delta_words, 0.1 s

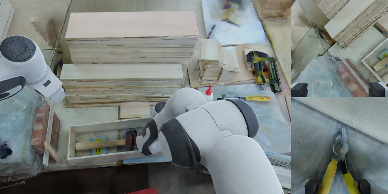R 71 1038 446, 1 100 -1, 84 0 54, 49. L -360 630 466, -26 91 32, 76 40 -52, 77. Camera 1059, 0 84 55, 100 0 0

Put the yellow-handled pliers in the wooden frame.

R left 1 down 8 away 1 tipaway 0 close 37 L right 0 tipaway 0 open 1
